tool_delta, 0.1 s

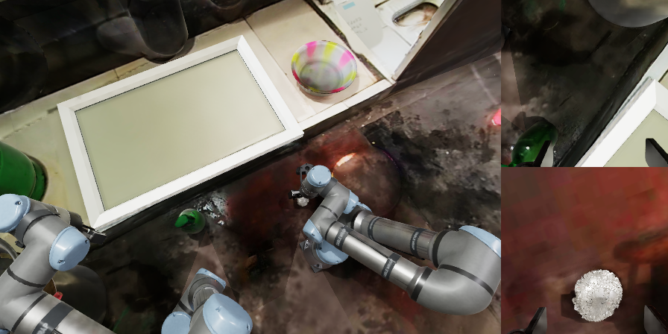R 240 1203 300, 0 100 0, 99 0 12, 88. L -482 845 102, 0 100 0, -91 0 42, 83. Camera 1263, 0 94 35, 100 0 0

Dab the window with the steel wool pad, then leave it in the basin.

R499502504500500500500 L500500500
